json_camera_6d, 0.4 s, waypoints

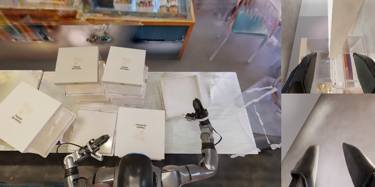R 283 37 815, -41 -91 -7, -52 30 -80, 32. L -180 235 851, 83 -50 26, -4 41 91, 49. Camera 1056, 0 -40 -92
{"right": {"position": [0.283, 0.037, 0.815], "rotation": [-0.752, 0.293, 0.591, -0.515, 0.298, -0.803], "gripper": 0.032}, "left": {"position": [-0.180, 0.235, 0.851], "rotation": [0.563, 0.761, -0.322, -0.037, 0.412, 0.910], "gripper": 0.049}}

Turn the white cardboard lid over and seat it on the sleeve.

{"right": {"position": [0.283, 0.037, 0.815], "rotation": [-0.752, 0.294, 0.590, -0.514, 0.298, -0.804], "gripper": 0.032}, "left": {"position": [-0.206, 0.243, 0.841], "rotation": [0.607, 0.735, -0.303, -0.046, 0.413, 0.910], "gripper": 0.049}}
